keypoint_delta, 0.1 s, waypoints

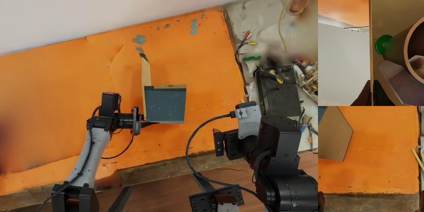R 192 578 15, -11 88 46, 98 1 22, 98. L -28 778 45, 96 29 -2, 3 -2 100, 3. Camera 890, -2 99 13, 100 2 0

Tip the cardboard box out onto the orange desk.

R500500500 L501493495508460483507460492
